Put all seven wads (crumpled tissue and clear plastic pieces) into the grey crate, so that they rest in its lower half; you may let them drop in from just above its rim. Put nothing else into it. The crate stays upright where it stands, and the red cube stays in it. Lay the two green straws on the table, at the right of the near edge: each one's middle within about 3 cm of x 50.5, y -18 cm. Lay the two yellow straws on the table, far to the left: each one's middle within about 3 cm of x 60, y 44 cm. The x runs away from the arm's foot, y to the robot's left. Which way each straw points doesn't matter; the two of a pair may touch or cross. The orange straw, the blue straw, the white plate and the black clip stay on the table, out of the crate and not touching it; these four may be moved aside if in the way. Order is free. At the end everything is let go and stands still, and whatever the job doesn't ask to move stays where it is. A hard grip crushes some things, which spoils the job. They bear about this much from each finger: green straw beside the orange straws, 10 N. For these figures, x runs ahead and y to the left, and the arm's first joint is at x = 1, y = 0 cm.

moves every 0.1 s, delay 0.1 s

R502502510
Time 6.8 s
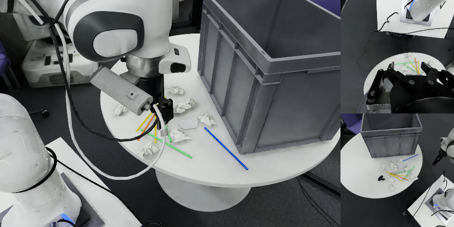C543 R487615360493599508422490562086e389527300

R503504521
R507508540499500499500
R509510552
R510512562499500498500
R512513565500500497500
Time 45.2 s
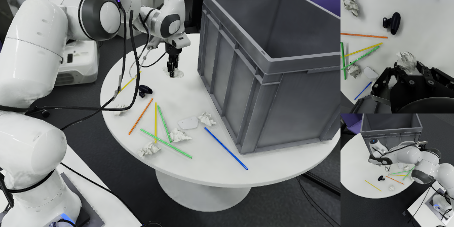C543 R505666494501600501526499597057e446559397

R502436490503489496490
R507436490504488494490
R509437490504486493490
R513438491504484492490
R517439491504484492490
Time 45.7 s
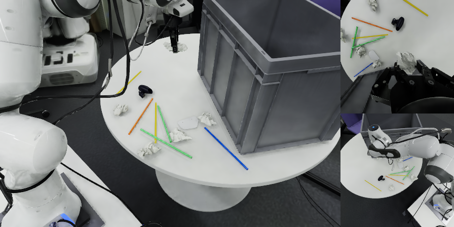C543 R509630491511599509502491600056e441540384

R521440490504483491490
R524440490503483490490
R527442490503483490490
R530444491502483489490
R537447490502483489490
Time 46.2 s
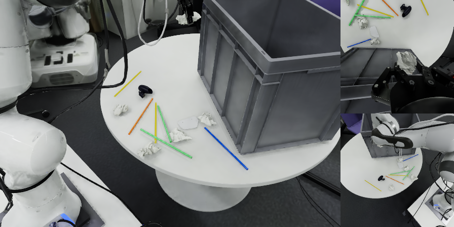C543 R522597486524595521468487594056e440530373

R539449491502484489490
R547456491501485490490
R551461493501486490490
R558476495500487491490
R562486496500488491490
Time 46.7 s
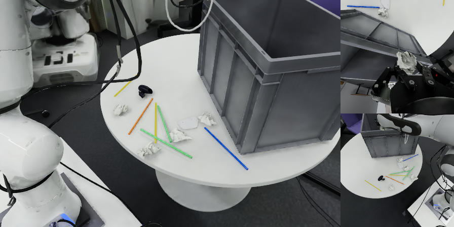C543 R543574481535589531443494582056e444530369

R562504497500491493490
R558514499501493494490
R545520502501496497490
R535519503
R520513502500499500530
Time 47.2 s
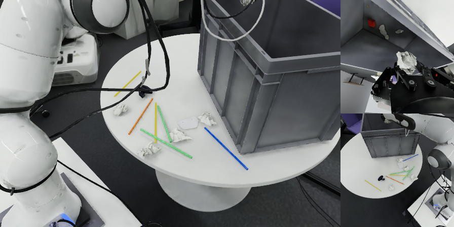C543 R574577478541584536432502573056e460543376

R513509501500499500530
R505503500500500501530
R501500500500500501523
R499499500500500500514
R499500501500500500505
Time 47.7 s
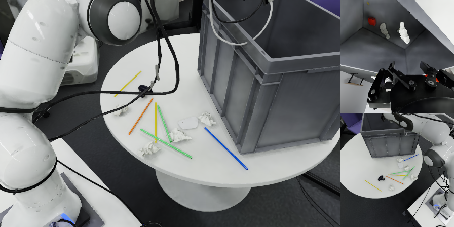C543 R580581479540584536431502573084e466551378

hold
hold
hold
R491495496
R482491493
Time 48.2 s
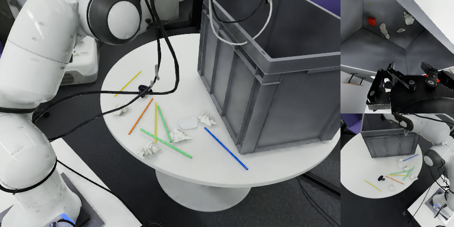C543 R580581479540584536431502573086e464548377

R463488485499499500500
R452490479498498500500
R443502473496494500500
R440511470493492500500
R442523470491490501500
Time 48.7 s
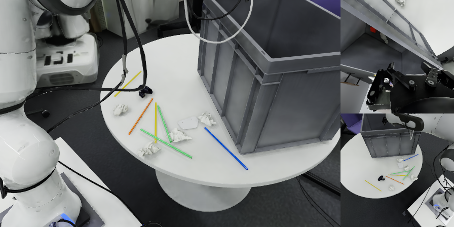C543 R561576471538585535428504569086e449531367

R444527472491488501500
R448534472490486501460
R451538472490485501460
R453542475489484502460
R456545476489483503460
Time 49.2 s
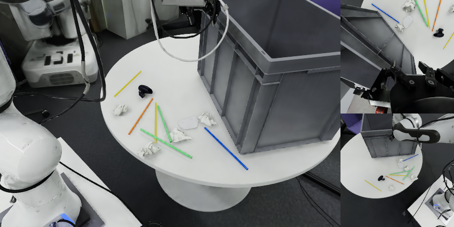C543 R532592456529592526413514548073e435519350

R460549477490483503460
R462550478491483504468
R466553480491483504478
R468555482491483505488
R472558485493484505500
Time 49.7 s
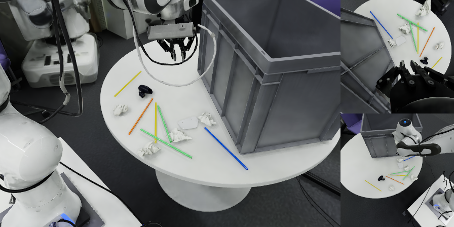C543 R508622443514598512401513511023e432518347

R475561487494484505500
R479563489494485505500
R482563491495487505500
R488561494496489504500
R490559495497491504500
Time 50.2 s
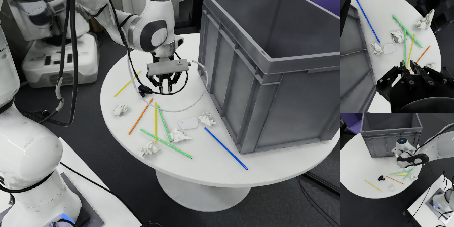C543 R496654436503600502402503482022e437522357

R494549498499495502500
R497541501501498501500
R500526501
R499518500
R500506501
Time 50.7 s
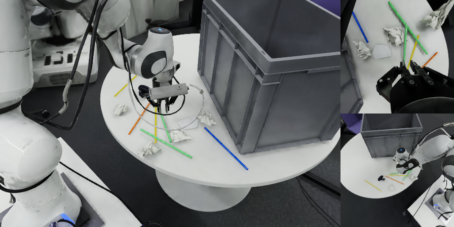C543 R494677435500600500403500475022e444529369

R500502501
R500500501
hold
hold
hold
hold
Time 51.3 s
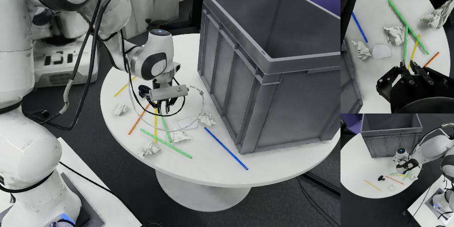C543 R494677435500600500403500475022e444530370

hold
R500507500
R500515500
R500524501
R500526502
R501522502
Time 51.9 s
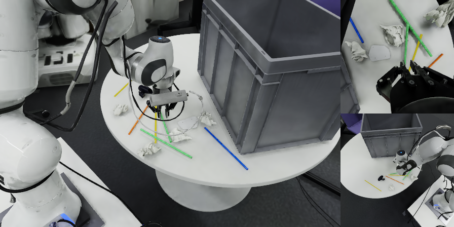C543 R494685435500600500403500475022e446533374

R501517501
R501510501
R500507501
R500504501500500500484
R501503501500500500484
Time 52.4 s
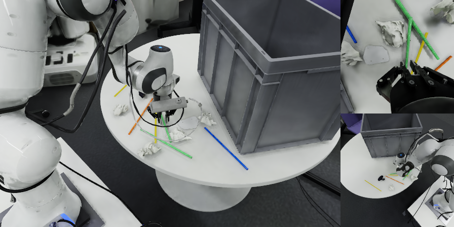C543 R494692435500600500403500475021e449538378

R501501501500500500487
hold
R500493500
R500487500
R500472500
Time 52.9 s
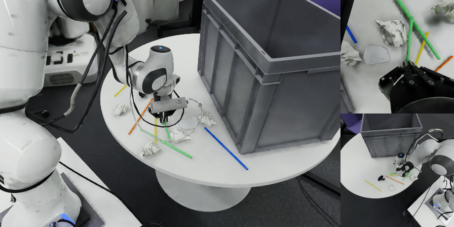C543 R494691436500600500403500475007e449537377

R499463498
R499465498
R499473497
R500489498
R500497498
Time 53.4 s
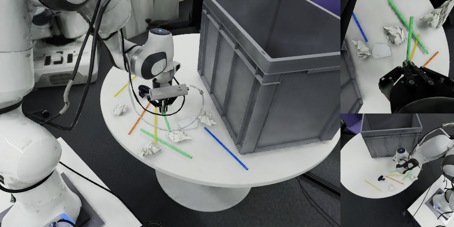C543 R494676436500600501403500475007e444530370

hold
hold
hold
R508499492500506500500
R514499485500512500500
